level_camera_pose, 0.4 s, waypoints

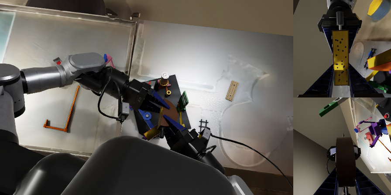R 56 711 106, -55 13 82, -33 87 -36, 30. L 63 727 140, 86 12 -49, -33 87 -36, 30. Camera 973, 0 97 25, 100 0 0
R514678276445513582467587464030 L516682285586512451467587464030

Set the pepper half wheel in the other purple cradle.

R514678277444514582467587463044 L516682285586512451467587464000
